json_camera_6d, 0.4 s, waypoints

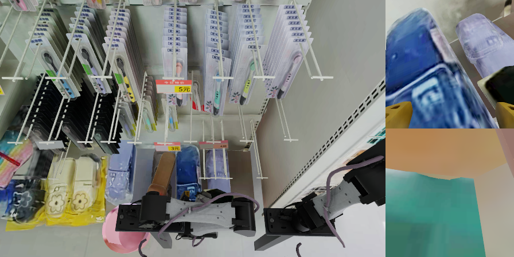R 615 -98 696, 5 -47 88, 100 1 -5, 94. L 15 293 1155, 13 -51 85, 90 43 12, 72. Camera 1372, -1 -50 -87
{"right": {"position": [0.615, -0.098, 0.696], "rotation": [-0.012, -0.885, -0.466, 0.999, 0.014, -0.052], "gripper": 0.094}, "left": {"position": [0.015, 0.293, 1.155], "rotation": [0.427, -0.744, -0.514, 0.895, 0.429, 0.122], "gripper": 0.072}}

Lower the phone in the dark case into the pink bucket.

{"right": {"position": [0.615, -0.098, 0.695], "rotation": [-0.013, -0.884, -0.467, 0.999, 0.014, -0.052], "gripper": 0.094}, "left": {"position": [0.050, 0.328, 1.159], "rotation": [0.754, -0.332, -0.566, 0.577, 0.747, 0.330], "gripper": 0.060}}
